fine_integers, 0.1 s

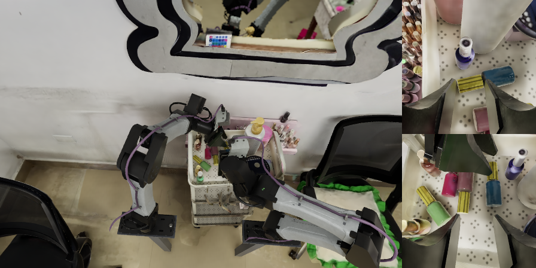R 215 -47 255, 86 22 -45, 21 -98 -7, 41. L 321 -44 219, -5 -91 -40, -100 2 8, 36. Camera -158 41 1016, 53 1 -85, 6 -100 2
21458,-4710,25541,-25358,-2129,-15371,4142,32070,-4386,21900,15122,-14675,8983,3626

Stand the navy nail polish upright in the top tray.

22198,-4482,25484,-26435,-3044,-14585,4034,33901,-1870,25277,15670,-14330,10194,3642
